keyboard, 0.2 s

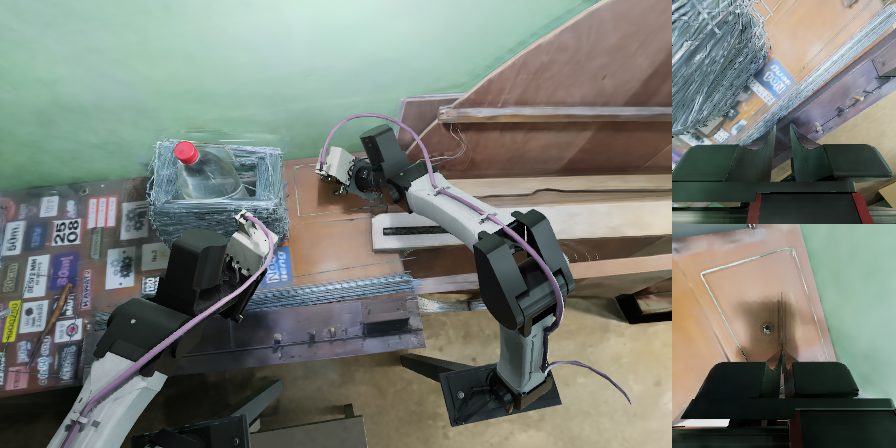R 34 791 346, -58 75 32, 24 -21 95, 1. L -164 656 87, 28 86 42, 83 0 -56, 23. Camera 814, 0 95 30, 100 0 0

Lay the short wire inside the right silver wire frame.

R> d1 x1
